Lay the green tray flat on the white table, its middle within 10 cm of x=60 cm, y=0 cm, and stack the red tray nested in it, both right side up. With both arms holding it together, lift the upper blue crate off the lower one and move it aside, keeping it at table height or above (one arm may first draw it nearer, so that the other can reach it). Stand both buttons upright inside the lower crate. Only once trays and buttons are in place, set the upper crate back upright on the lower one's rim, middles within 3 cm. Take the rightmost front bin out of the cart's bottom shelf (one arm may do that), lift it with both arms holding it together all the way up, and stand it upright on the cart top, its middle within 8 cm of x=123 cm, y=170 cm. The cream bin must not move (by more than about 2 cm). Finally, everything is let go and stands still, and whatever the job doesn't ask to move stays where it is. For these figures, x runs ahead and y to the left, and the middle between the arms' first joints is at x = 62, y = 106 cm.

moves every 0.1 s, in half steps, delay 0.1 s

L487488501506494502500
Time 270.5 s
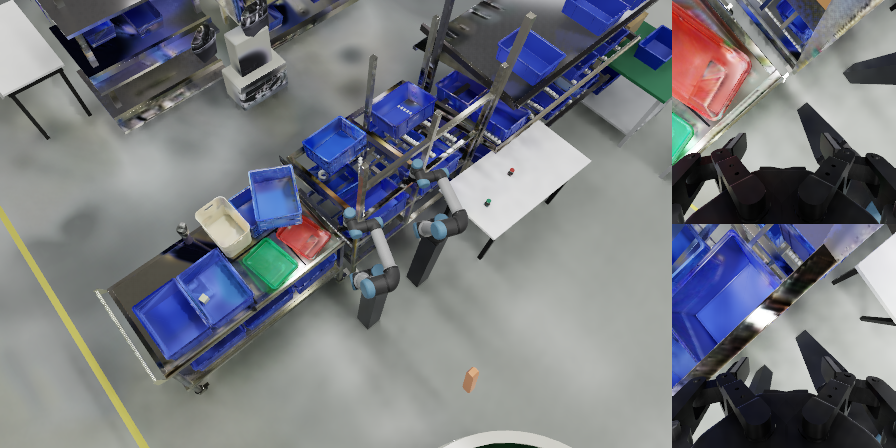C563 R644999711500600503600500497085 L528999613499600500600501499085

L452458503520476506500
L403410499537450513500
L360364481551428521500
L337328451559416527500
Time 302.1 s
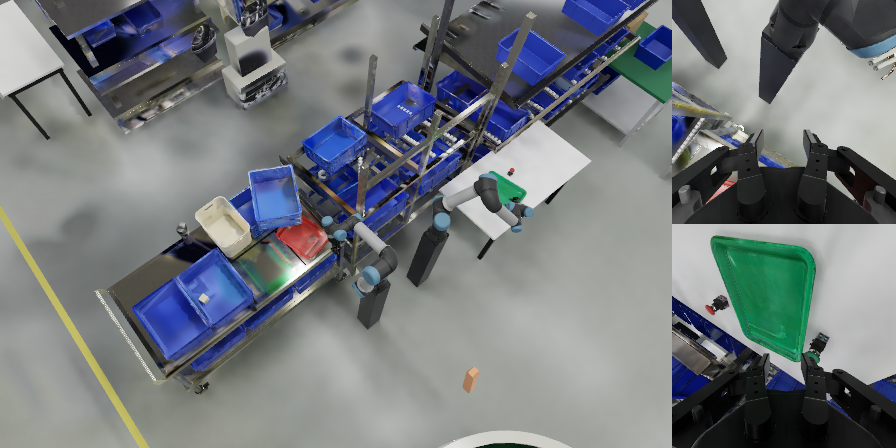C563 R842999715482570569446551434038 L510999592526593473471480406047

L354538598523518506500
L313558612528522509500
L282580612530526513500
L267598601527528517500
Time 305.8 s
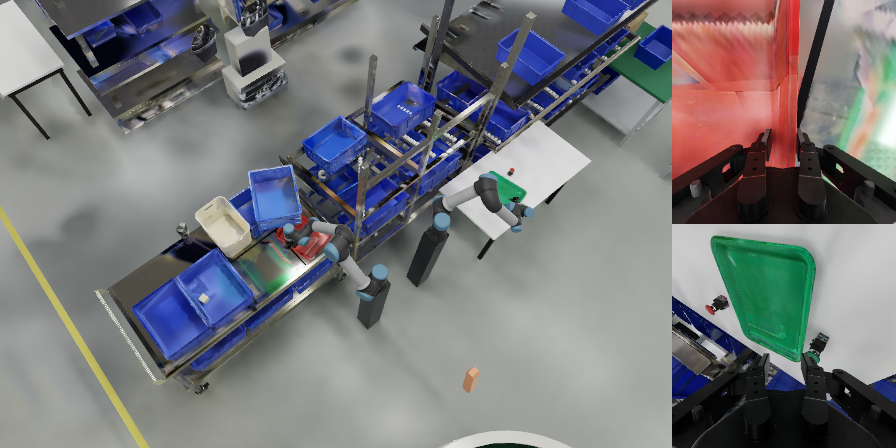C563 R842999715482570569446551434038 L427999624500600500441500419027

hold
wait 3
L500498500500502500494
L500498500500502500494
L500498500500500500489
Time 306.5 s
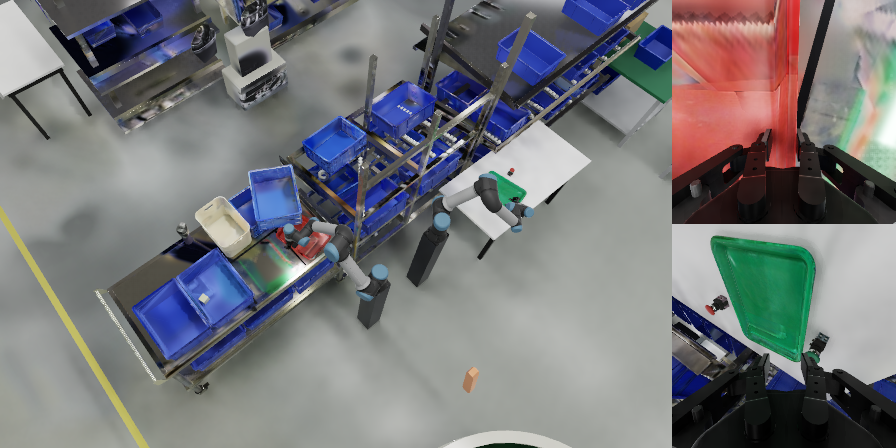C563 R842999715482570569446551434038 L427999624500600500441500420027

L500498500500500500489
L500498500500500500480
L500498500500500500480
L500492500500500500474
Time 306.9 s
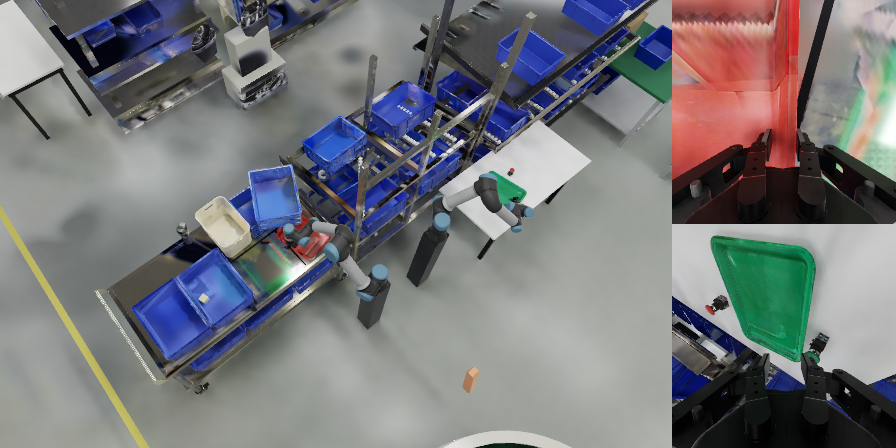C563 R842999715482570569446551434038 L427999623500600500441500419027

L500486500500500500474
L494468491500500500474
L488452479
L474432457500500500476
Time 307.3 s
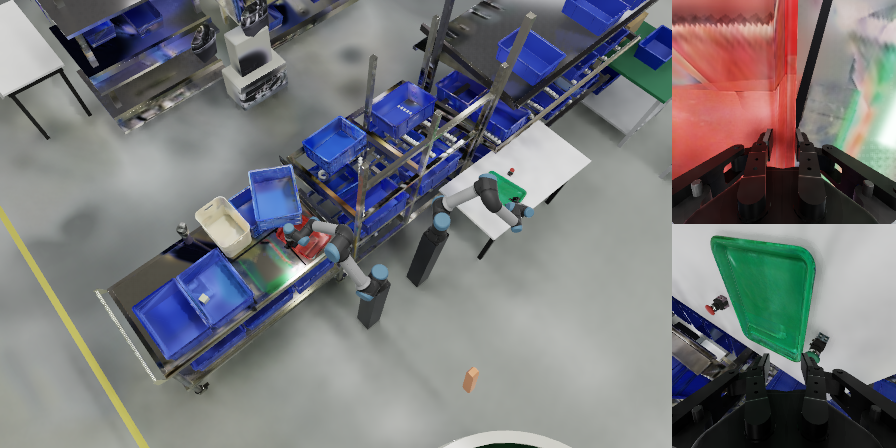C563 R842999715482570569446551434038 L427999622501600500441500419022

L465422442500500500479
L457414432502500501480
L457412432501500503481
L454412429501500503483
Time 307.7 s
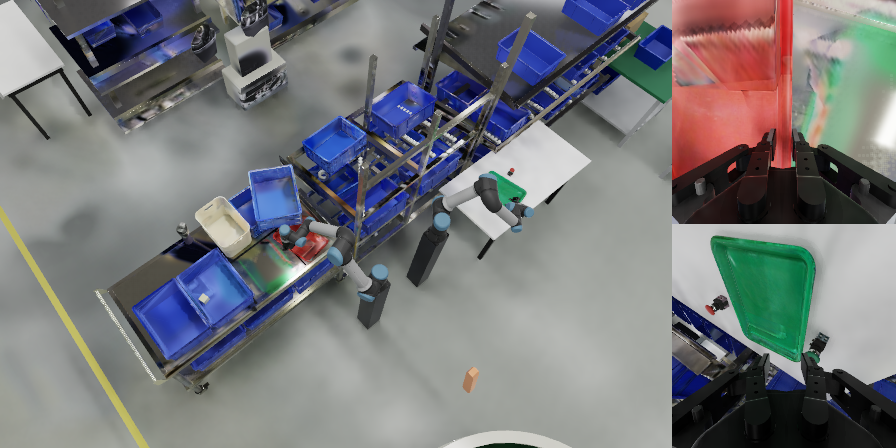C563 R842999715482570569446551434038 L421999610501600500441500419016

L454410429500500500484
L448406428502500501485
L445400428502500501487
L442398426501500503488
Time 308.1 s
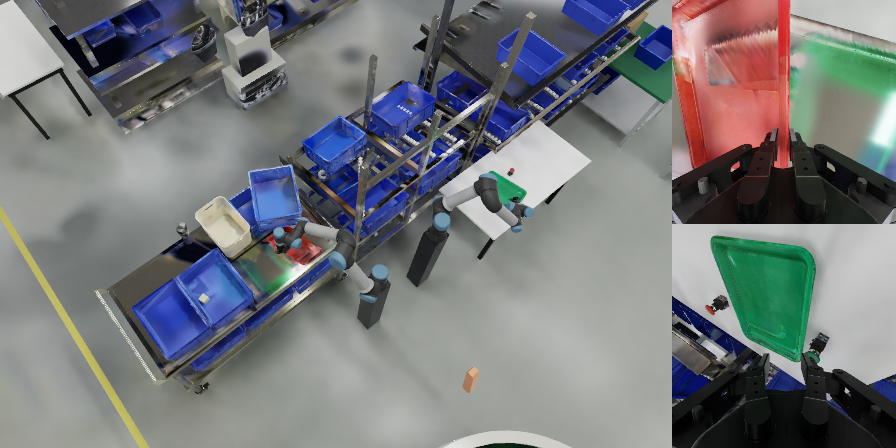C563 R842999715482570569446551434038 L412999597501600500441500420011

L445398425502500501489
L460398424502500501490
L477400421
L507402420
